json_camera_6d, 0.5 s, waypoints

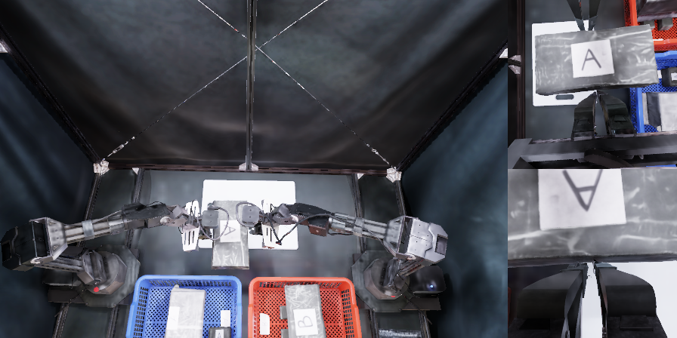R -7 199 1125, -57 37 74, 2 -89 46, 0. L -148 211 1117, 49 40 77, 2 88 -47, 0. Camera 1255, 3 -46 -89
{"right": {"position": [-0.007, 0.199, 1.125], "rotation": [-0.822, -0.271, -0.502, 0.015, -0.890, 0.456], "gripper": 0.000}, "left": {"position": [-0.148, 0.211, 1.117], "rotation": [0.872, -0.247, -0.423, 0.022, 0.882, -0.470], "gripper": 0.000}}

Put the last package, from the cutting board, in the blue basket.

{"right": {"position": [-0.055, 0.257, 1.056], "rotation": [-0.798, -0.263, -0.543, -0.016, -0.891, 0.454], "gripper": 0.000}, "left": {"position": [-0.174, 0.263, 1.054], "rotation": [0.866, -0.235, -0.442, 0.003, 0.886, -0.464], "gripper": 0.001}}
